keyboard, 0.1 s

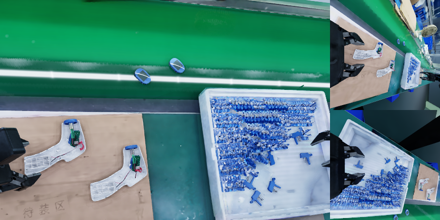R 684 758 216, -42 88 -20, -44 0 90, 51. L -28 780 150, 65 70 31, 43 0 -90, 61. Camera 856, 30 89 34, 95 -32 0

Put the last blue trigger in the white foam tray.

R> a1 r6
